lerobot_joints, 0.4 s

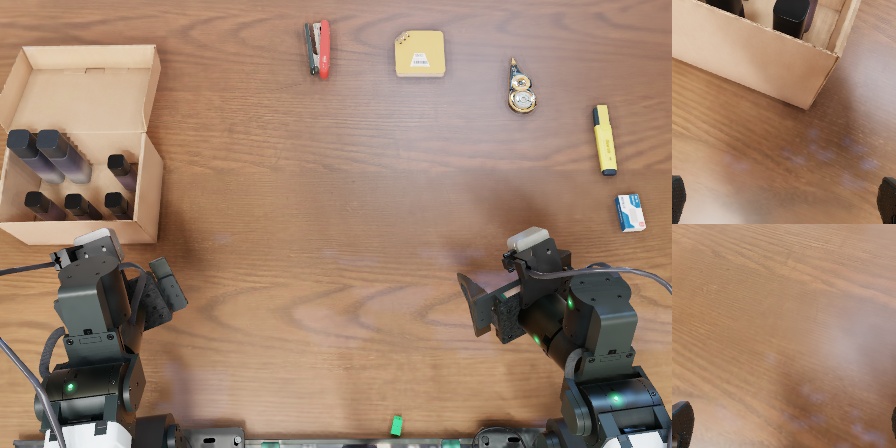R joints 8 35 11 -12 -17 -9, 233 -173 106, 74 38 -55, 43 -90 -4, 91. L joints 5 39 22 -32 -7 -13, 218 300 105, 65 20 -74, 37 -93 7, 91. Camera 22 30 886, 33 0 -95, 0 -100 0
{"right_j1.pos": 8.2, "right_j2.pos": 34.8, "right_j3.pos": 11.1, "right_j4.pos": -12.0, "right_j5.pos": -16.9, "right_j6.pos": -8.6, "right_grip.pos": 100, "left_j1.pos": 4.7, "left_j2.pos": 38.6, "left_j3.pos": 21.7, "left_j4.pos": -31.7, "left_j5.pos": -6.6, "left_j6.pos": -13.5, "left_grip.pos": 100}

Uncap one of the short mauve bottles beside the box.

{"right_j1.pos": 10.9, "right_j2.pos": 53.7, "right_j3.pos": 18.4, "right_j4.pos": 1.5, "right_j5.pos": -28.8, "right_j6.pos": -15.4, "right_grip.pos": 85, "left_j1.pos": 7.4, "left_j2.pos": 53.0, "left_j3.pos": 34.0, "left_j4.pos": -33.4, "left_j5.pos": -11.5, "left_j6.pos": -24.5, "left_grip.pos": 84}
